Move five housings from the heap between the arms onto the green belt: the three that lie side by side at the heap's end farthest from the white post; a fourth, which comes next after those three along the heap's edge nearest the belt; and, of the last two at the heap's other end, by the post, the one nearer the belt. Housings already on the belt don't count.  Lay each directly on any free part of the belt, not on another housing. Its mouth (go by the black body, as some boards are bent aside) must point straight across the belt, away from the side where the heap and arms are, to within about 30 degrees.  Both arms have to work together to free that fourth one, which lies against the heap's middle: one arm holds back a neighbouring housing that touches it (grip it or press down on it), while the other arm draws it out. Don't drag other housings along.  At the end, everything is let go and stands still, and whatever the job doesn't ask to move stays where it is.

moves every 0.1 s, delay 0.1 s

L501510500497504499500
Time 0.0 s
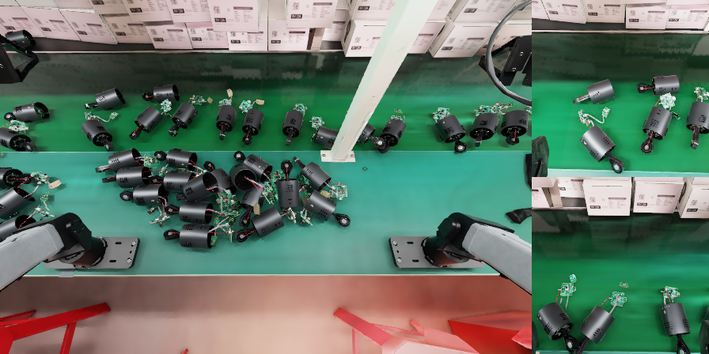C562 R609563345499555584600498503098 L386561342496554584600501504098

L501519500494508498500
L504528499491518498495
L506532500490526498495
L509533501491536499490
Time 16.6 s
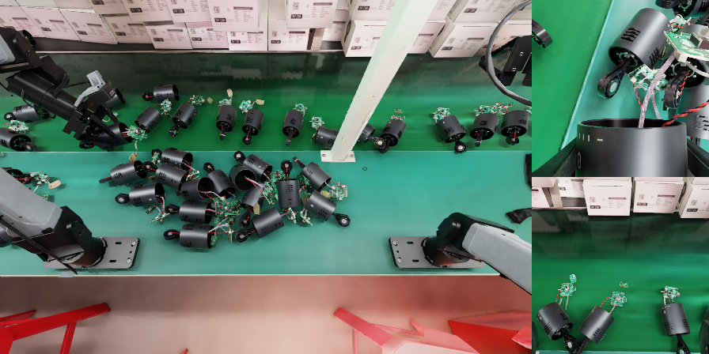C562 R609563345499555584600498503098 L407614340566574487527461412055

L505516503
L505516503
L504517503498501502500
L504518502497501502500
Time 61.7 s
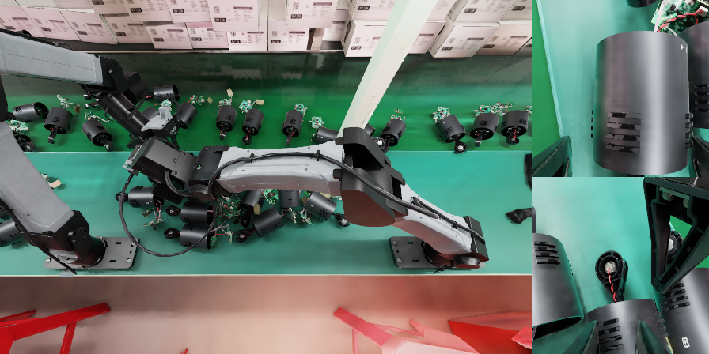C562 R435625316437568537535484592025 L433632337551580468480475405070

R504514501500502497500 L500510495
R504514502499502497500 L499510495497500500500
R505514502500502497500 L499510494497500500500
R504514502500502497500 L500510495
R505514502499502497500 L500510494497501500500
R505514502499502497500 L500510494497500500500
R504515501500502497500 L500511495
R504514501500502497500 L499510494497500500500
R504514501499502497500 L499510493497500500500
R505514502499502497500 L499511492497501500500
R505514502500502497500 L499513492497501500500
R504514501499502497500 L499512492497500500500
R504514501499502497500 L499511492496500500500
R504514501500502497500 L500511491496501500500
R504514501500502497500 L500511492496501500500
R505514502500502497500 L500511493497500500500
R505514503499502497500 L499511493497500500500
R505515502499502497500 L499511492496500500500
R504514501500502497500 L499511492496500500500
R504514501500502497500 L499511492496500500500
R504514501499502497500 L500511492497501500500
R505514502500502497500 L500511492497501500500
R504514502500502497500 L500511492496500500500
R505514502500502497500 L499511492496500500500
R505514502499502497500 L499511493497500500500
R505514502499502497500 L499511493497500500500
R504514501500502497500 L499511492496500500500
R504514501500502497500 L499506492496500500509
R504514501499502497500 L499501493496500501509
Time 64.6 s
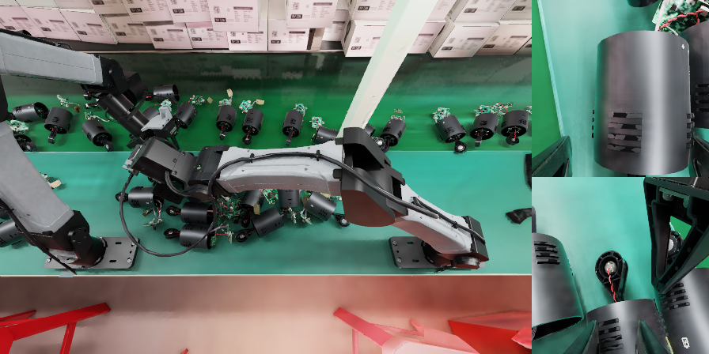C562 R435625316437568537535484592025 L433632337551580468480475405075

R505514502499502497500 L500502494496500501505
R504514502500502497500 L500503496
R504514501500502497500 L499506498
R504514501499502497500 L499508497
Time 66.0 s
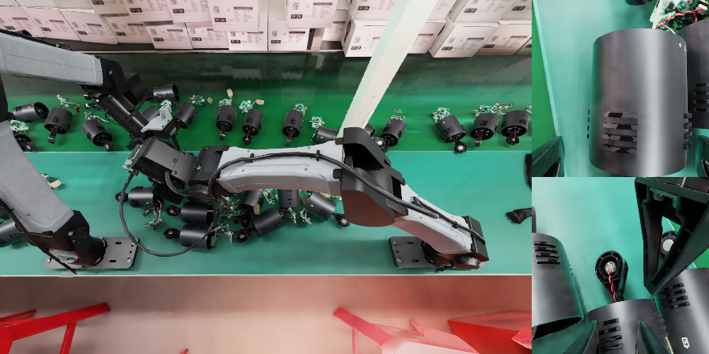C562 R435625316437568537535484592025 L432633336551580468480474405079

R504514501500502497500 L500509494497501500500
R504514501500502497500 L500508493497500500500
R504514502499502497500 L499508494497500500500
R505514502500502497500 L499508493497500500500
R504514502500502497500 L500508494497500500500
R504514502499502497500 L500508494497500500500
R505514502499502497500 L500508494497500500500
R504514501500502497500 L500508494497500500500
R504514501500502497500 L500508494
R504514501499502497500 L499507495
R505514502499502497500 L500506496
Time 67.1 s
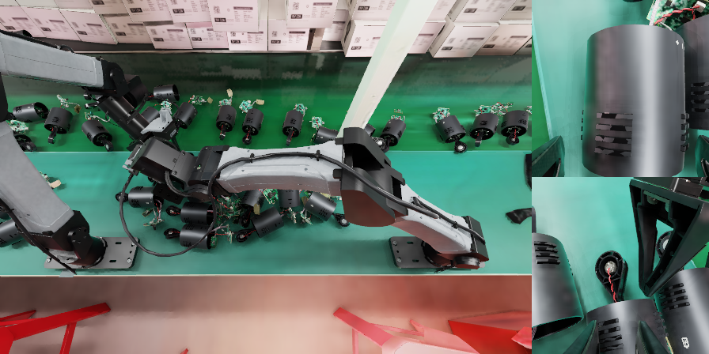C562 R435625316437568537535484592025 L432634335551579467480473406079

R504514502500502497500 L500504498
R504514501500502497500 L500502499
R504514501500502497500 L500502499
R505514502499502497500 L500502499
R505514503499502497500 L500502499
R505514502500502497500 L500502499
R504514501499502497500 L500502499
R504514501499502497500 L500502499
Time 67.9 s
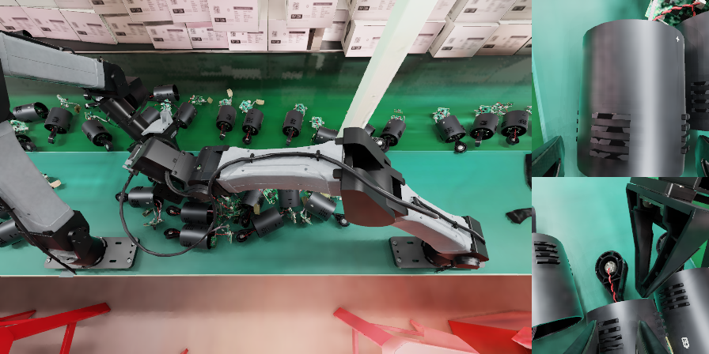C562 R435625316437568537535484592025 L432635335551579466480472406079

R504514501500502497500
R504514501500502497500
R504514501499502497500
R505514502499502497500
R505514502500502497500
R504514501500502497500 L500500499500500500495
R504514501499502497500 L500499499500500500495
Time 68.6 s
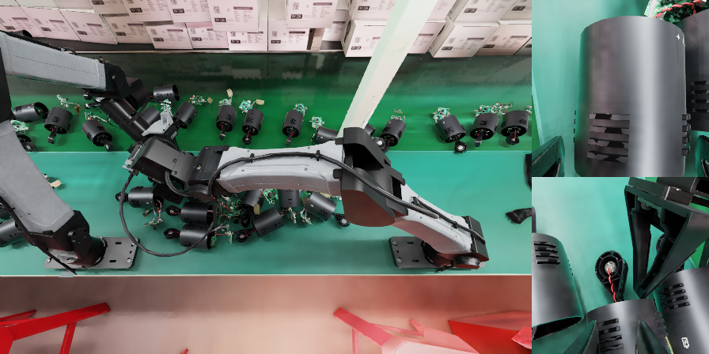C562 R435625316437568537535484592025 L432635334551579465480471406078

R505514502499502497500 L500499499500500500490
R505514502499502497500 L500499500500500500490
R504514501499502497500 L500499500501500500490
R504514501500502497500 L501499501501500500490
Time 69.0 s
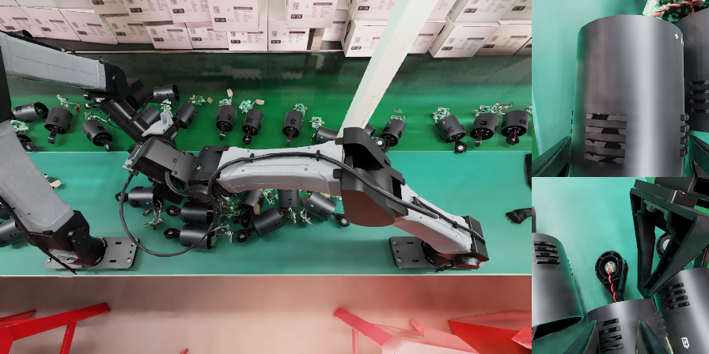C562 R435625316437568537535484592025 L432635334551579465480471406064

R504514501499502497500 L501499500501500500490
R504514501499502497500 L501498501501500500490
R504514502500502497500 L500498501500500500490
R504514501500502497500 L500498500500500500490
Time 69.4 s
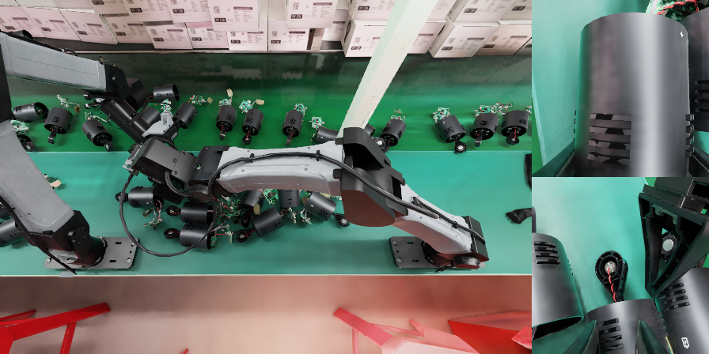C562 R435625316437568537535484592025 L432636334551579466480472406053

R504514502499502497500 L500498500500500500495
R505514502499502497500 L500498500500501500495
R504514502500502497500 L499493499499497499495
R504514501499502497500 L498489498498494498505
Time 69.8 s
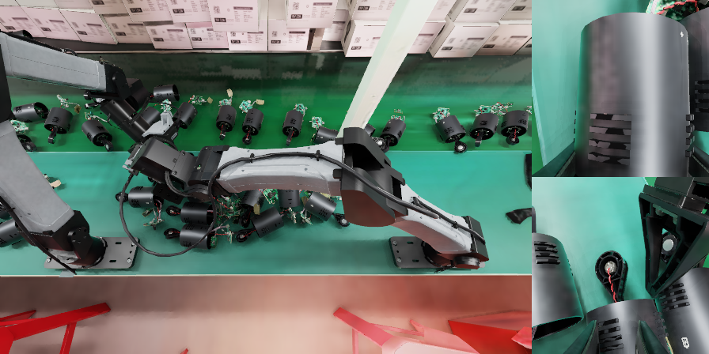C562 R435625316437568537535484592024 L432636334551579466480472406052

R504514501499502497500 L497485498498492498500
R504514501500502497500 L497481499499490499500
R504514501499502497500 L499475502501487499500
R505515502499502497500 L501470505503485499500
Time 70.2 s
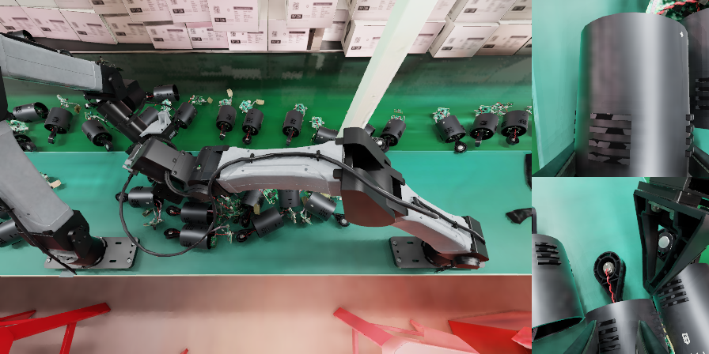C562 R435624316436568537535484592024 L431634334553579468487470406052

R505515502499502497500 L502467510503480498500
R505515501499502497500 L502466514502476497500
R505515501499502497500 L501467517500473497500
R505515501499502496500 L500468519500473497500
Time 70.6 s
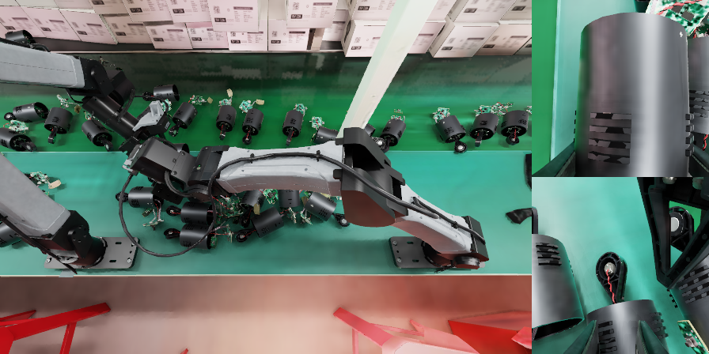C562 R435624316436568537535484592024 L431627336558579480506472404052

R505515501499502497500 L500466526501473497500
R504514501500502497500 L499463531502472497500
R504514502500502497500 L496466535503472500500
R504514502500502497500 L492467538503471502500
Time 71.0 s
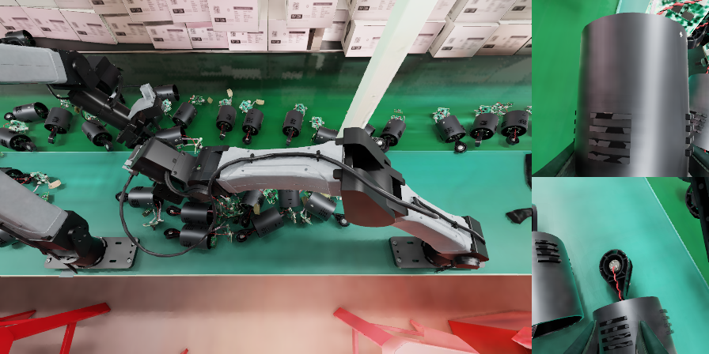C562 R435625316437568536535483592024 L430621343561579496530472409052

R504514502500502497500 L492468537503474502500
R504514502500502497500 L492469534503476501500
R504514502500502497500 L494471527503481500500
R504514502499502497500 L496473522504485500500
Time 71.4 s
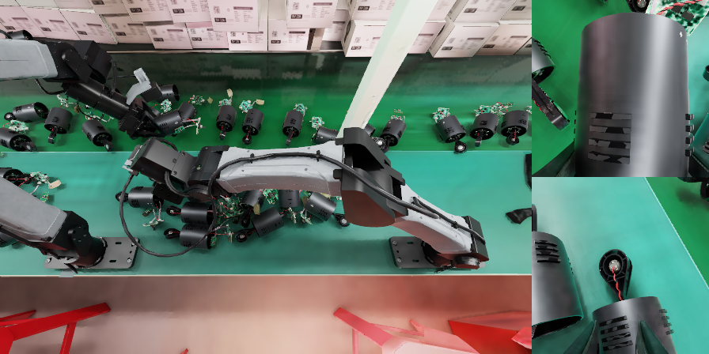C562 R435625316437568537536483592024 L429618351559581507549471418052

R503513501 L497475518505490500500
R503513501 L497477516506494501500
R503513500 L500481510505497500500
R503513499 L503485506504499499500
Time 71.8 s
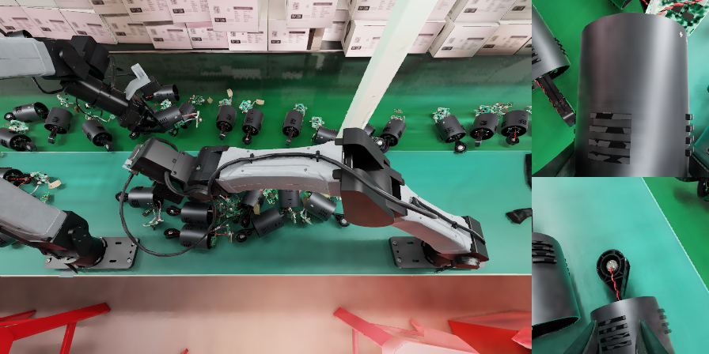C562 R435625317437568538536483592024 L428617352558581509554470422052

R503513499 L503485505504500499500
R503513500 L502485505504500499500
R503513500 L502485506504500499500
R503513499 L502485506504499499500
R503513499 L502485506504499499500
R503513499 L502485506504499499500
R503513499 L502485505504500499500
R503513499 L502485506504500499500
R503513499 L502485506504500499500
R502512499 L502485506504500499500
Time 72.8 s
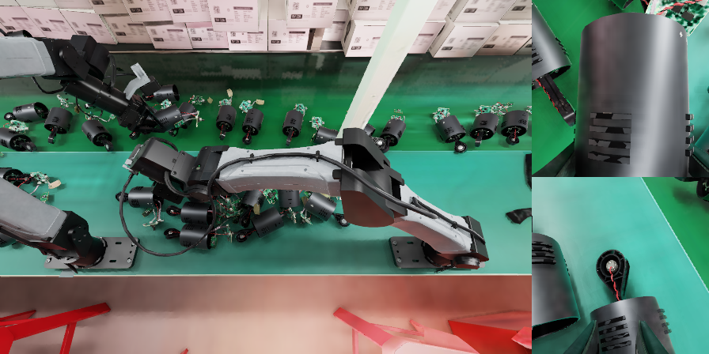C562 R435625317437568538537483591024 L428617352558581509555470422052

R503512499 L502485506504500499500
R502512499 L502485506504500499500
R503512499 L501487505504499499500
R503512499 L501491502503499499500
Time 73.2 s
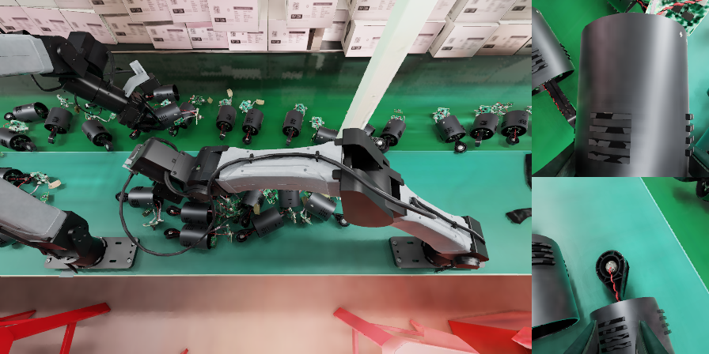C562 R435625317437568538537483591024 L429615354558580511555471421052

R503512499 L501495501
R503512499 L500498501
R503512499
R503512499
R499498500500500501500 L502500509501498501500
R497484500501500503500 L504501517501495502500
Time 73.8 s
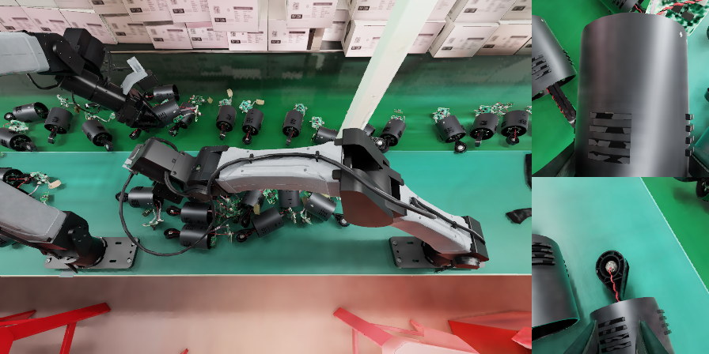C562 R435625317437568538537483591024 L429614354559580512555472422052

R497485500 L506502533501488502500
R498486501 L509507543500482502500
R497486501500500503500 L511512555496473501500
R497486501500500503500 L511515563494466501500
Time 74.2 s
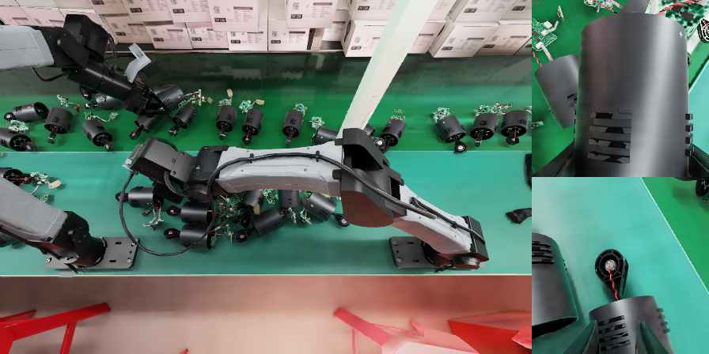C562 R435625317438569538537483591024 L432611368557578526565477428052

R497486500500500503500 L511515571493460500500
R496486500501500503500 L510516573493457500500
R496486500501500503500 L508517575493455501500
R497486501501500503500 L507517576494455501500
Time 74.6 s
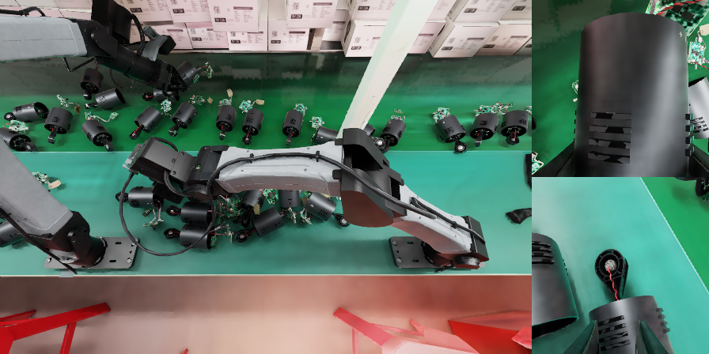C562 R436625317438569538537483591024 L438612391546578543586474456052

R497486501501500503500 L506523573495457502500
R497486501500500503500 L504529568495459503500
R497486501500500503500 L504541553496468503500
R496486501500500503500 L504550542499475503500
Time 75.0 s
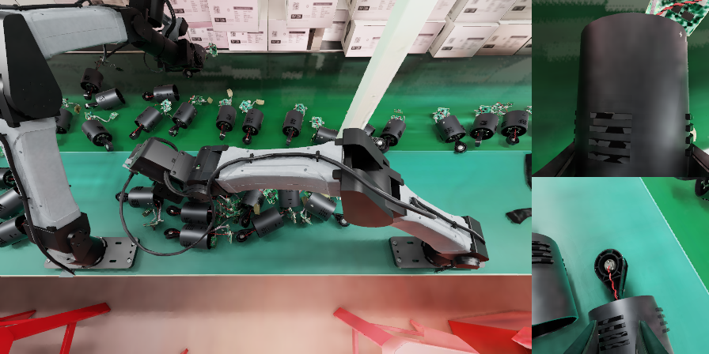C562 R436625317438569538537483591024 L443617414529579554595472490052

R496486500501499503500 L503555529499484503500
R496486500501499504500 L503554521499489504500
R496486500501499504500 L502546515500493504500
R496487500501499504500 L503539512501495504500
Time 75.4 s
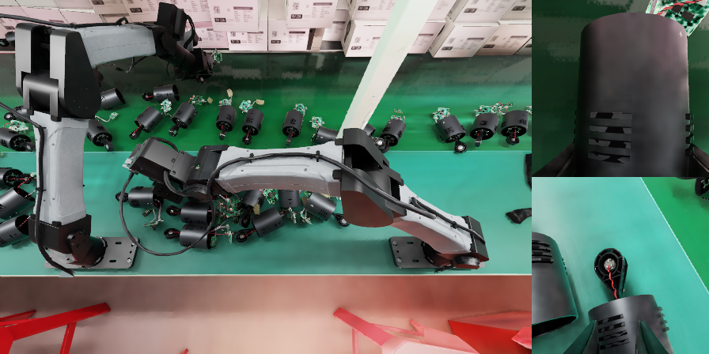C562 R436625317438569538537483591024 L446631421524580555596471501052

R496486500501499504500 L502530509501497504500
R497487500501499503500 L502526508500497504500
R497488500501499503500 L500520506500497504500
R497487500501499503500 L499517504500497504500
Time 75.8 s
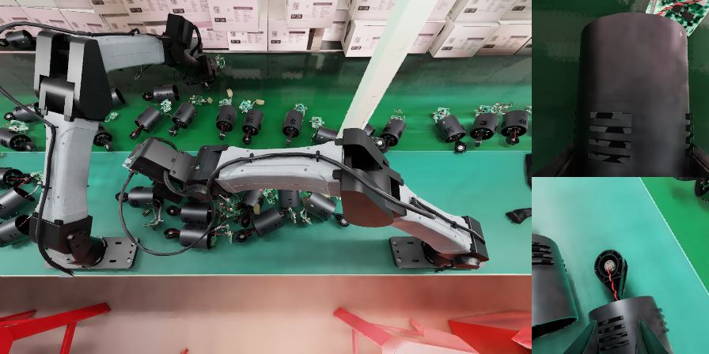C562 R435624317438569538538483591024 L447636423523580556596471501052

R497487500501499503500 L496515501500498504500
R497487500501499503500 L494514500499499503500
R497487500501499503500 L494514499499499503500
R497487500501499503500 L494514500499498504500
R497487499501499503500 L494514499499498504500
R497488499500499503500 L494514500499498504500
R498489500 L493514500499498504500
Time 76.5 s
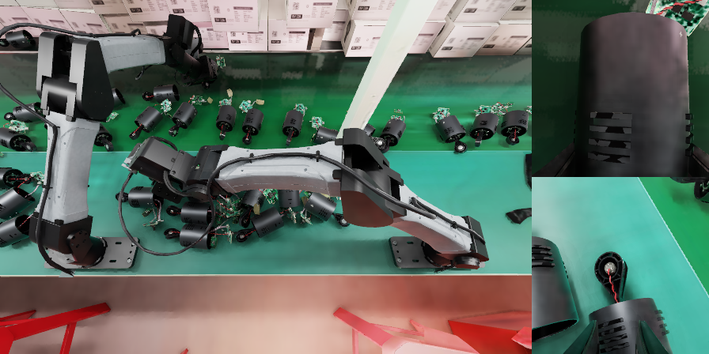C562 R435624317438568538538483591024 L447636423523580556596471501052

R498489500 L493514500499498504500
R498489499 L493514500499498504500
R498489499 L494514500499498504500
R498489499 L494514500499498504500
R498489499 L494514500499498503500
R498489499 L494514499499498503500
R498489499 L494514499499498503500
R498489499 L495514499499499503500
R498490500 L494514499499498503500
R499490500 L495514499499498503500
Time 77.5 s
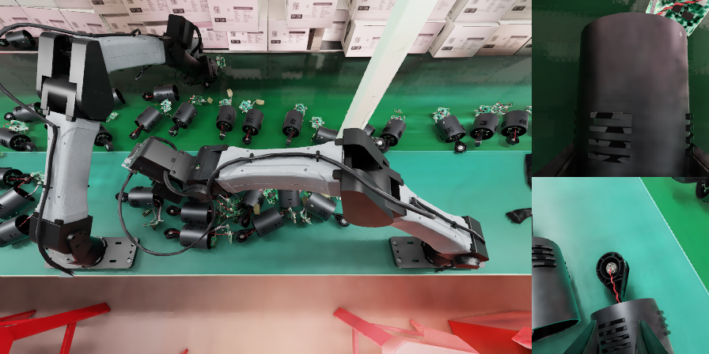C562 R435624317437568538537484591024 L447636423523580556596471501052

R499490500 L495514499499499503500
R500486500 L495514499499499503528
R501483500501500503500 L494514499499498503528
R502464500501500506500 L492500496499499501516
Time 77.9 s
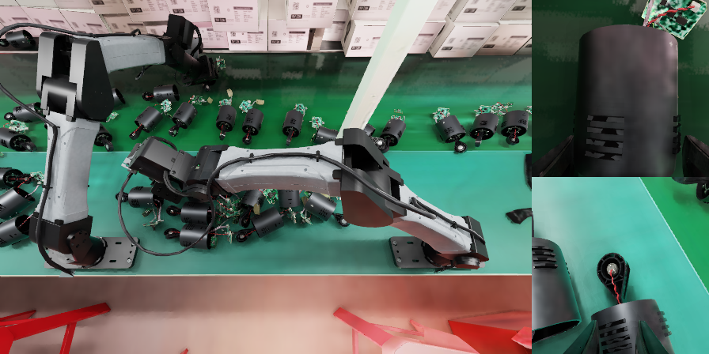C562 R435624317437568538537484591024 L447636423523580556596471501079

R503445500502500509500 L489487493498500499500
R515430502502496507505 L486469486
R527425504503491504505 L481452482
R549441505504483495515 L475440474503504500500
